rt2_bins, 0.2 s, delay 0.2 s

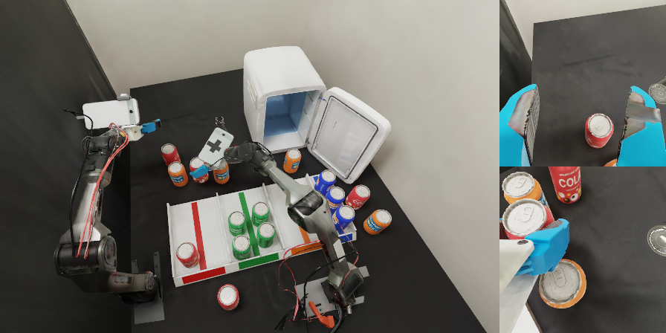R 443 182 110, 32 69 -65, 91 -42 0, 69. L 508 354 301, 82 8 -57, 9 -100 -1, 74. Camera -131 -11 971, 56 -2 -83, -1 -100 2

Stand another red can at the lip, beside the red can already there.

0 127 129 127 128 128 128 140 128 128 128 128 128 128 48
